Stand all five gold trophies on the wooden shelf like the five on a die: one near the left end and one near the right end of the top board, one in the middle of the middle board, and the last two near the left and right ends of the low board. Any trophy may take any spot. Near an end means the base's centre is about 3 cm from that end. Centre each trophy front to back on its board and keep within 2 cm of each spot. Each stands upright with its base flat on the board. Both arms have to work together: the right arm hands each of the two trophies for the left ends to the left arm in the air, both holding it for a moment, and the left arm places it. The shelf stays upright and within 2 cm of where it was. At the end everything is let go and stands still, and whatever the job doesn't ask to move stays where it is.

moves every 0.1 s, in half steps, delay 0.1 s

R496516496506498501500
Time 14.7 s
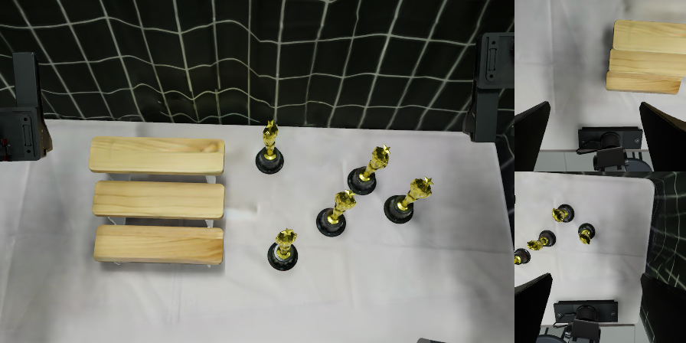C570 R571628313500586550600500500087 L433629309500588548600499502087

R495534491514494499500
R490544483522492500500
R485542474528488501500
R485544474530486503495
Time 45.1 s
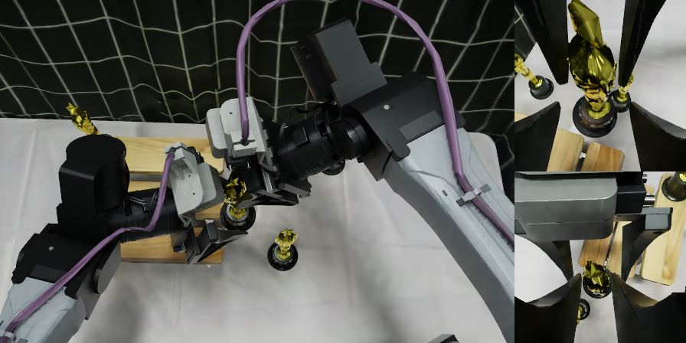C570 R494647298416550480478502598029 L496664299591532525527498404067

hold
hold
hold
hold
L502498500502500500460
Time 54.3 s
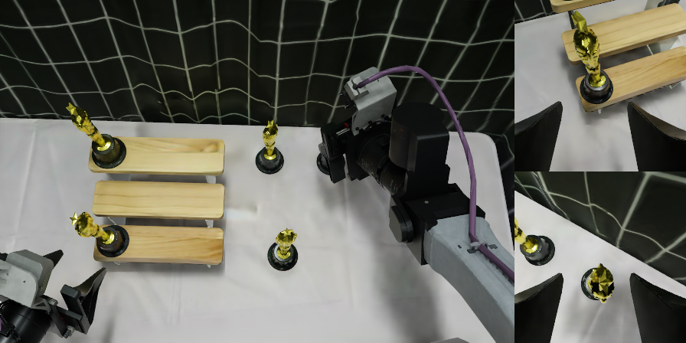C570 R534683333460551576589502546065 L442672284535532588593499463063

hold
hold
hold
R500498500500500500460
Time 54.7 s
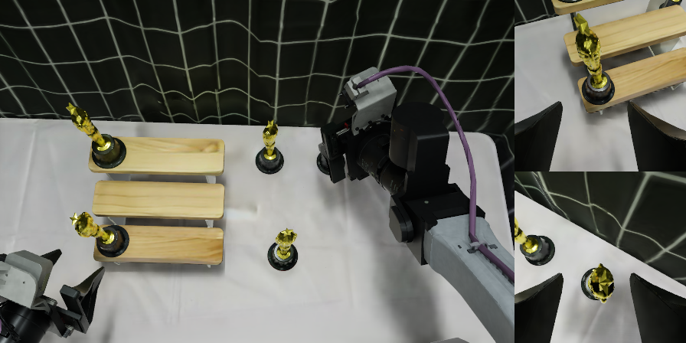C570 R534683333460551576589502546065 L442672284535532588593500463063

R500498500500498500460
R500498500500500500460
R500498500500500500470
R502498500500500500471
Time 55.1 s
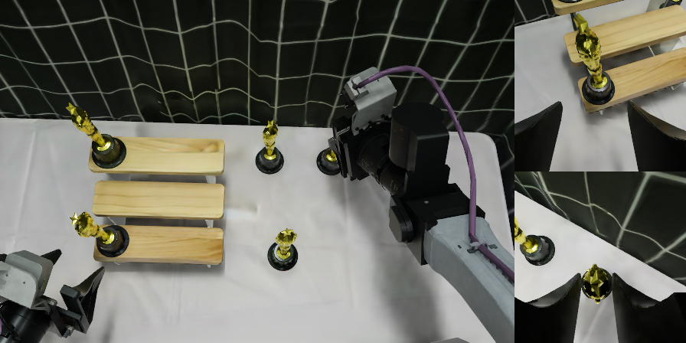C570 R534683333460551576589501546029 L442672284535532588593500463063

R500498500500500500471
R496480498
R493462493
R474432479
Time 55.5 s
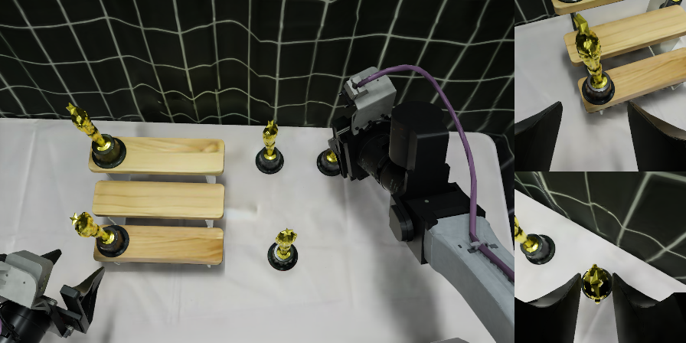C570 R534683332460553575589502546029 L442672284535532588593500463063

R456402473508500501490
R439378468514500503490
R433374463514504503490
R430382459512506503490
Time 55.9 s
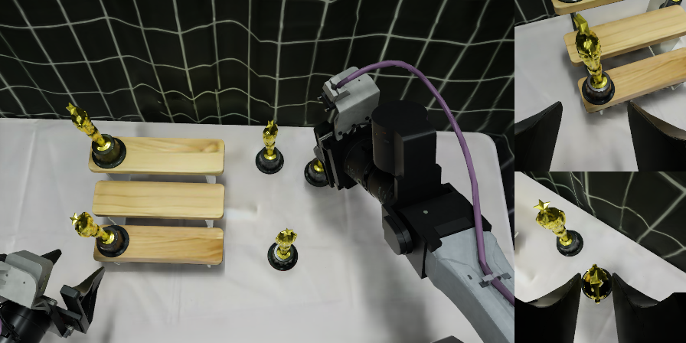C570 R525672325458555572587502550029 L442672284535532588593500463063

R428386460510510503490
R428384473510510505490
R427380484510512505490
R429394505508512505490
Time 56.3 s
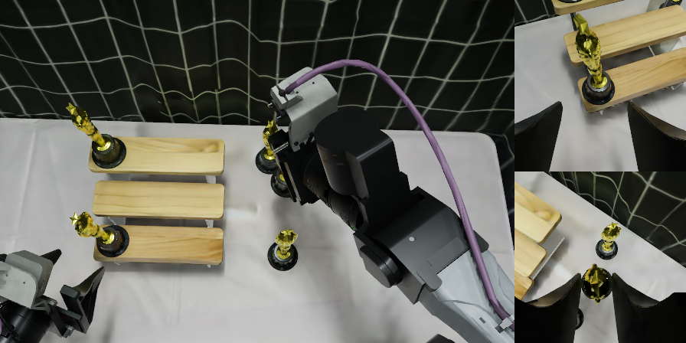C570 R510655316455554571585500553029 L442672284535532588593500463063

R430416519506510505490
R439446524504510502490
R443460522504508502490
R446474521504508502490
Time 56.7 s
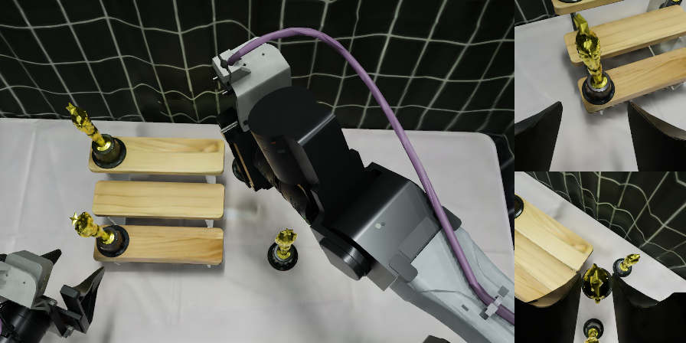C570 R497643317455553572585500553029 L442672284535532588593500463063

R445480523502506502490
R466486517502506502490
R470494515502506502490
R470498515504506502490
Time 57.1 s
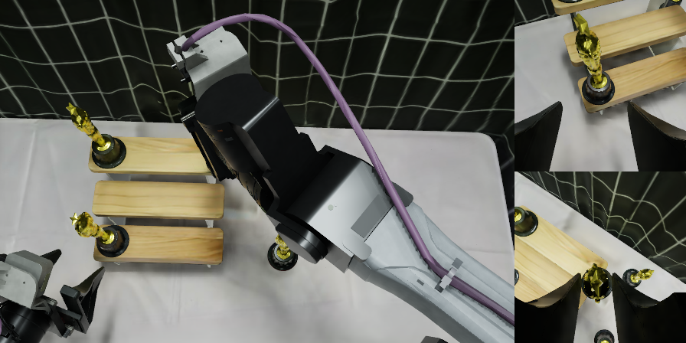C570 R489642320456553573585499552029 L442672284535532588593500463063

R466500517504504502490
R476496514504504504490
R485494512504504504490
R487494513505504507490
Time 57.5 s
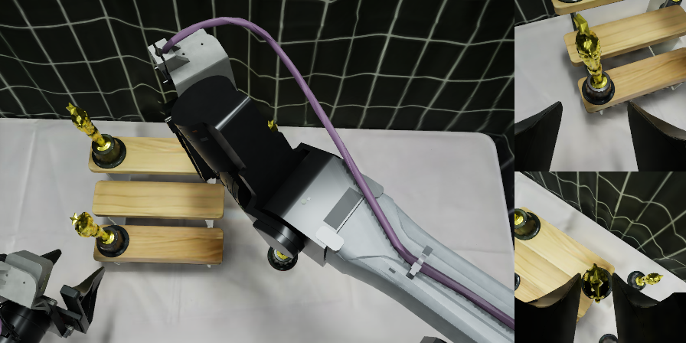C570 R485645321457554572586499552029 L442672284535532588593500463063

R485498512506504505490
R487506511
R491514509
R493518507
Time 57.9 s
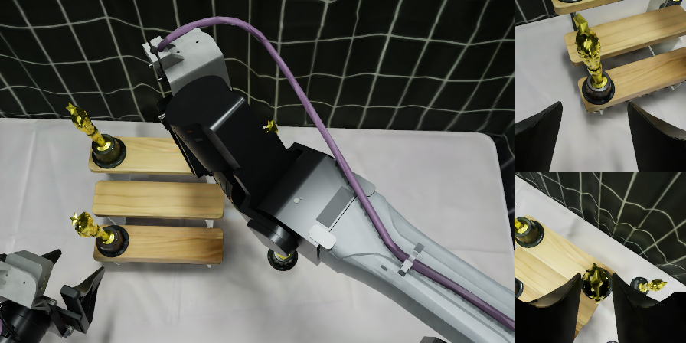C570 R483645322456552573586500551029 L442672284535532588593500463063

R495520506
R498522504
R500520502
R502516502
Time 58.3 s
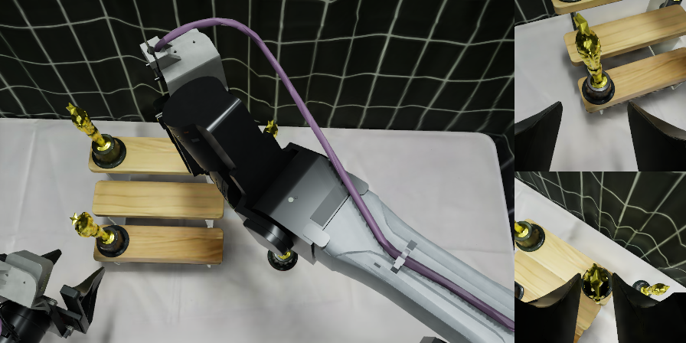C570 R482645323456551574586500551029 L442672284535532588593500463063

R502514502
R502514502
R502514502
R502512502
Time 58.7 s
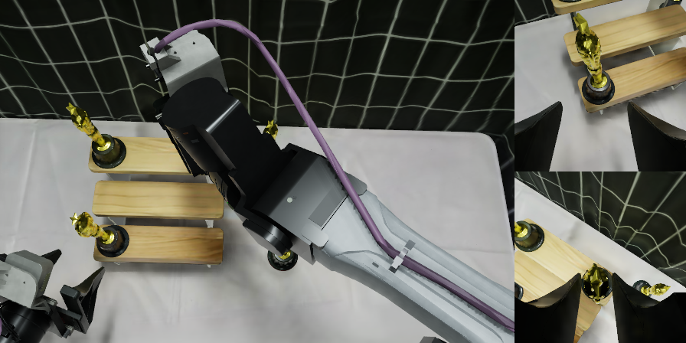C570 R482646323456551574586500551029 L442672284535532588593500463063

R500506502
hold
hold
hold
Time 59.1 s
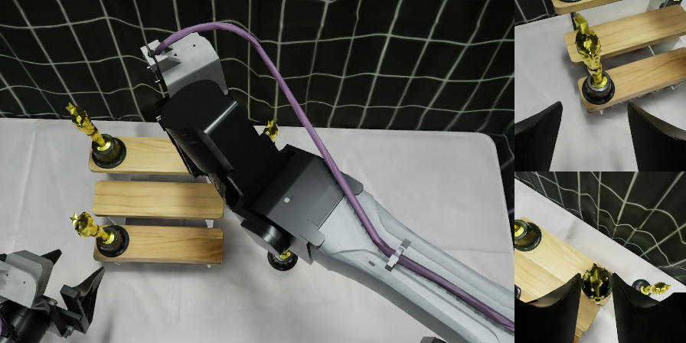C570 R482647323457551574587499550029 L442672284535532588593500463063

hold
R500500500500500500531
R500500500500500500531
R500500498500500500526
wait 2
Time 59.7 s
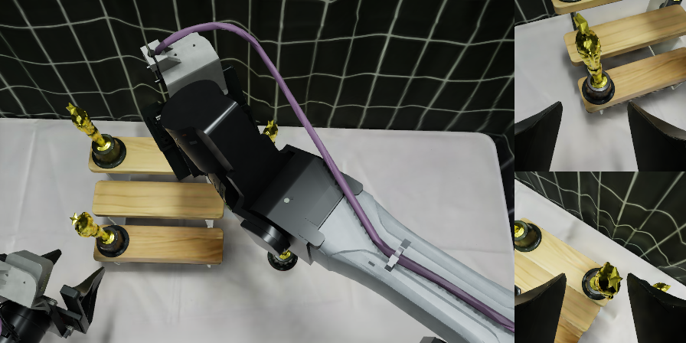C570 R482647323457551575587499550059 L442672284535532588593500463063

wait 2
R509492489
R516482478500498500500
R530478463500490502500
R541474454502486502500
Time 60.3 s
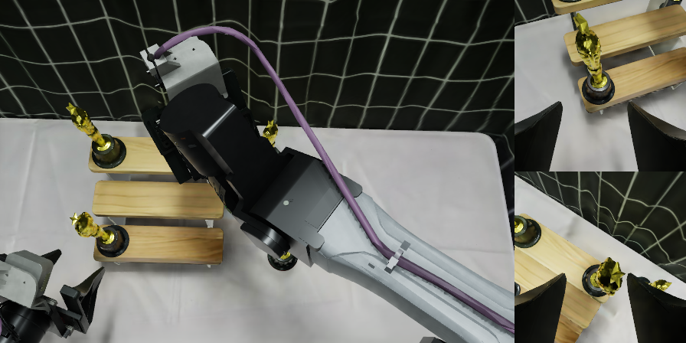C570 R483648321458553574586499550059 L442672284535532588593500463063

R545484456502478504500
R546502463502470502500
R547524477500468500500
R542528484502468500500
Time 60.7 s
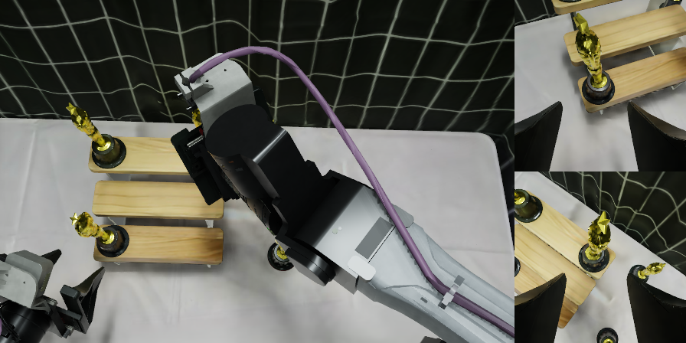C570 R490648315452552570582501557059 L442672284535532588593500463063

R537528494504470500505
R536526498504472500505
R535524508504476500506
R535520512504480502500
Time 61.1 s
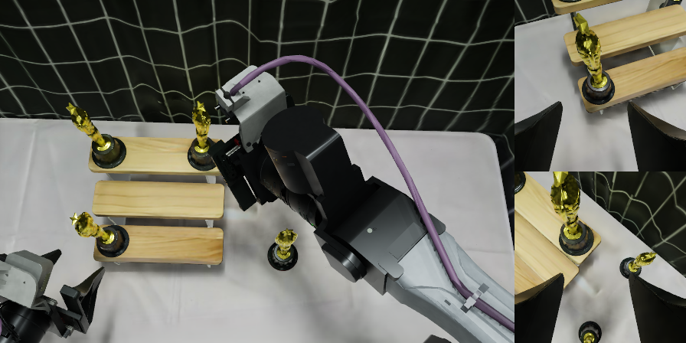C570 R499656316446553566578501563064 L442672284535532588593500463063

R534518518504482502500
R534516522504486502500
R530510523504488502500
R524510521504490500500
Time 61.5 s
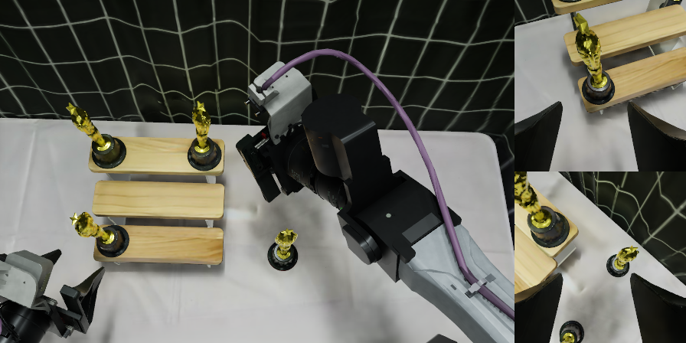C570 R506661321444552564576501565066 L442672284535532588593500463063

R520512518502492500500
R511512511502492500500
R509510509502492500500
R509508509500492500500
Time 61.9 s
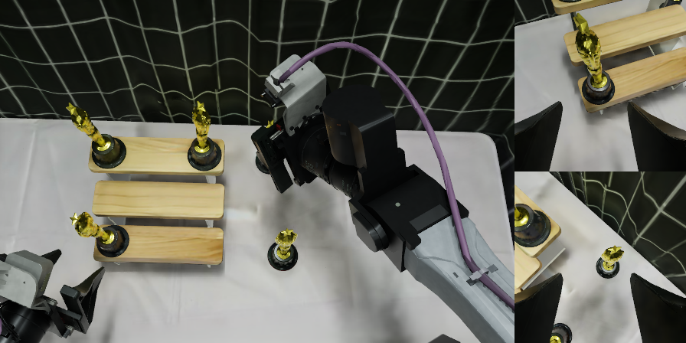C570 R509662324444551565576501565066 L442672284535532588593500463063

R511508511500492500500
R511506511500492500500
R509504511502492500500
R509504511502494500500
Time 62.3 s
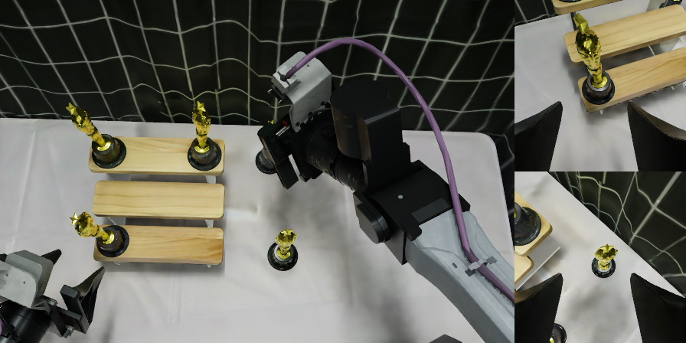C570 R511664326444552564576502565066 L442672284535532588593500463063

R507504509502494500500
R506502505502494500500
R502502500502494500500
R500500500502494500500
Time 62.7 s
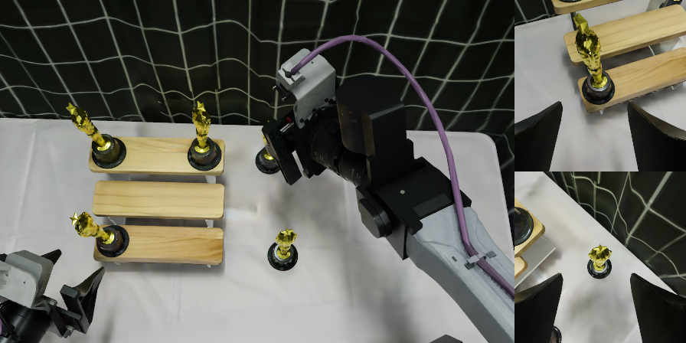C570 R512665327444552564576501565066 L442672284535532588593500463063

R500500500502494500500
R500498500502494500500
hold
hold
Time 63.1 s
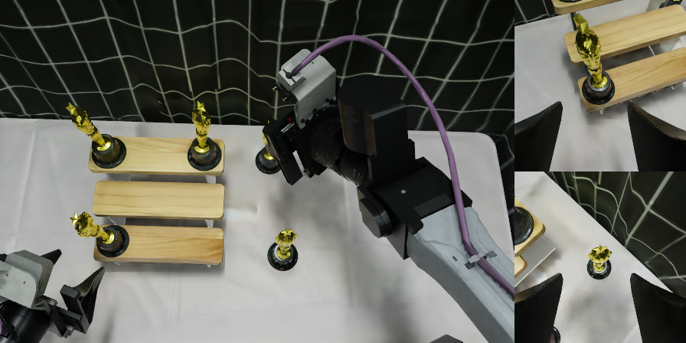C570 R512665327443551564575501567066 L442672284535532588593500463063

hold
hold
hold
R497514506
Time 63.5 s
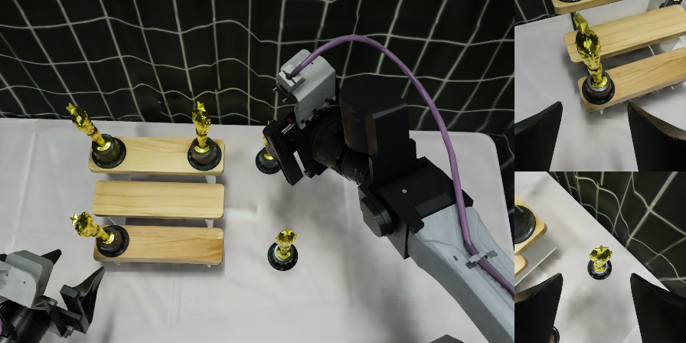C570 R512665327442551563574501568066 L442672284535532588593500463063

R493530511
R488548515
R486556515
R489540509
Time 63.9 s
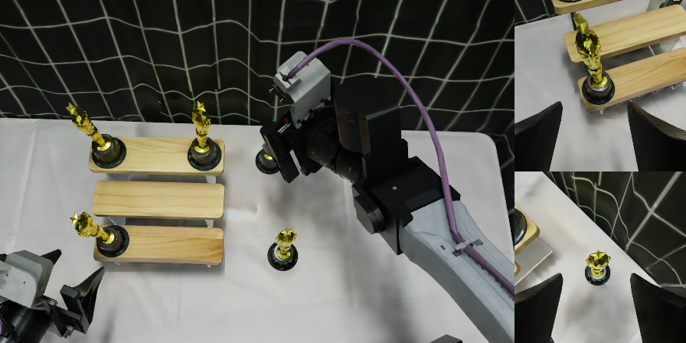C570 R511669330441550564574500568066 L442672284535532588593500463063

R489534507
R489528509
R487532509
R490528503
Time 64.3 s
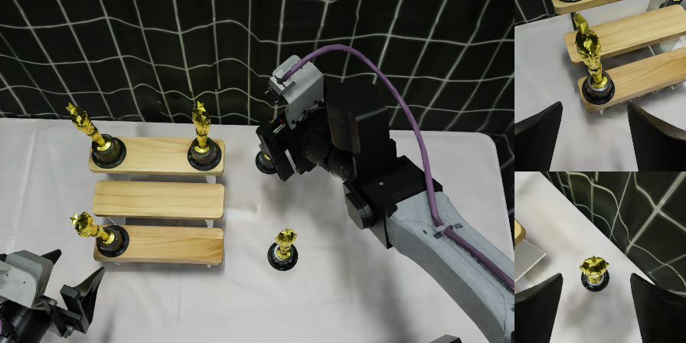C570 R510675332441550564574500568066 L442672284535532588593500463063

R490522503
R490516503
R490518503
R490520501
